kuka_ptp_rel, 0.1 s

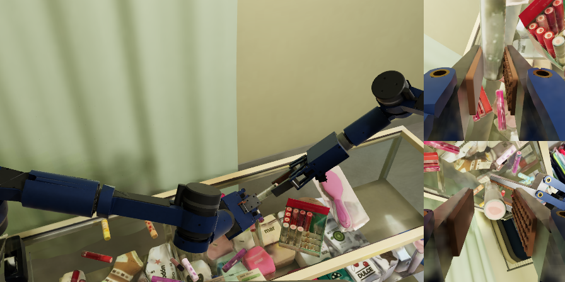R joints 2 43 -71 -29 -61 -49, 520 -129 239, -9 74 -67, -92 19 33, 31. L joints -5 78 -88 145 -56 129, 510 -72 198, 72 -43 -55, -69 -52 -50, 15. Camera -120 30 936, 76 0 -65, -1 -100 -2

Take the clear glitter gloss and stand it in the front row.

R: GRIP(30.0)
L: PTP_REL {A1 0.01, A2 -0.02, A3 0.04, A4 -0.02, A5 0.13, A6 0.12}
L: GRIP(9.0)
